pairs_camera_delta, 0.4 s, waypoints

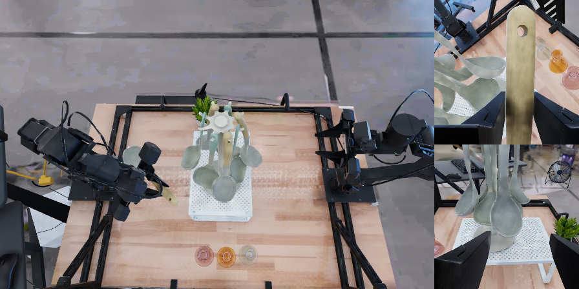R 281 -2 713, -96 0 29, 12 -90 41, 49. L -137 112 649, 75 38 54, -47 88 3, 21. Camera 1034, -1 -42 -91

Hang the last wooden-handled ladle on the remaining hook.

R: position x=-1 y=+0 z=+0 rotation rx=-0.1 ry=-0.1 rz=-0.2 grip=+1 | L: position x=+21 y=-88 z=-73 rotation rx=-19.8 ry=+2.0 rz=-38.5 grip=-18
